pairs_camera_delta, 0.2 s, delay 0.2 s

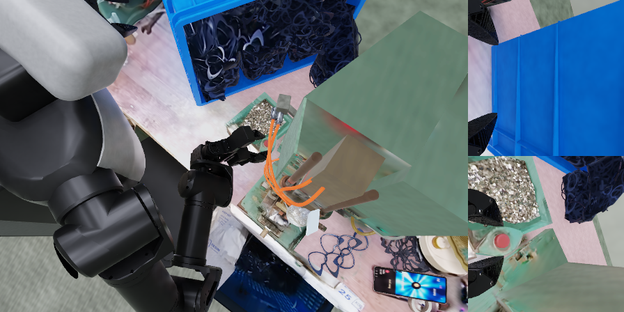R 103 -37 1024, 72 -14 68, 37 91 -20, 43. L -288 -410 932, 77 -12 63, 34 91 -23, 92. Camera 1059, 0 -24 -97

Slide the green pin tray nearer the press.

R: position x=-59 y=+65 z=-18 rotation rx=+0.6 ry=-2.0 rz=-8.6 grip=-43
